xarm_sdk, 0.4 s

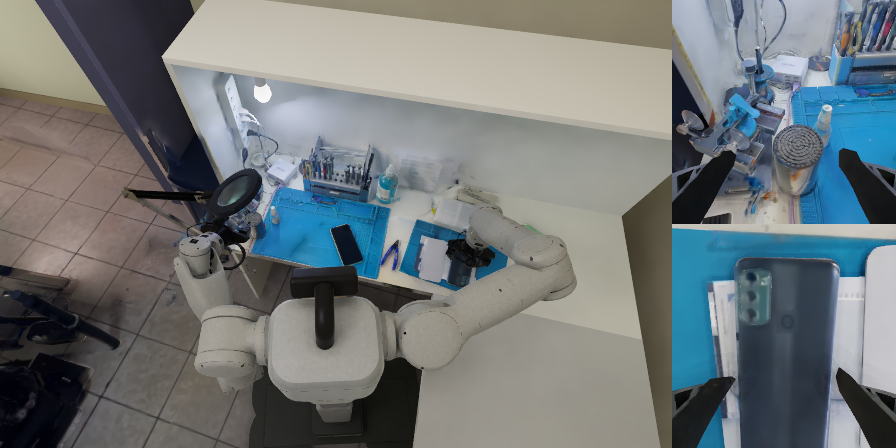R 347 -465 24, 0 0 -100, 38 93 0, 82. L 465 294 163, 79 -23 -57, -29 -96 -2, 82. Camera -200 -25 1215, 52 0 -85, -4 -100 -2
right.set_servo_cartesian([347.4, -464.7, 24.1, -179.9, 0.0, 157.7])
right.set_gripper_position(850)
left.set_servo_cartesian([465.3, 293.7, 163.0, -177.8, -55.5, -19.0])
left.set_gripper_position(850)

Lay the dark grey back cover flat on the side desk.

right.set_servo_cartesian([346.9, -464.6, 18.3, -180.0, -0.1, 157.6])
